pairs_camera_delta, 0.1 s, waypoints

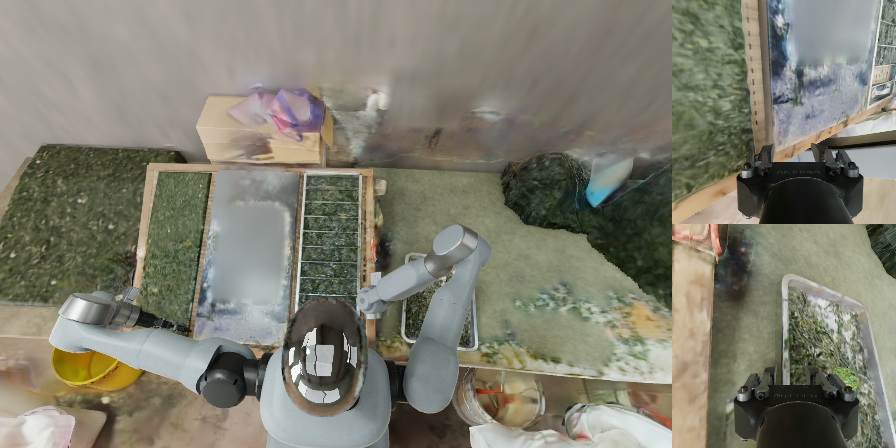R 258 275 1379, 50 11 86, 86 -14 -49, 40. L -547 385 1278, 65 43 63, 74 -13 -66, 53. Camera 1388, 1 -54 -84

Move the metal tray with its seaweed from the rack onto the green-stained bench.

R: position x=+0 y=+0 z=+0 rotation rx=-0.2 ry=-0.4 rz=+0.5 grip=-1 | L: position x=-2 y=+1 z=+1 rotation rx=+0.1 ry=+0.3 rz=-0.5 grip=+1
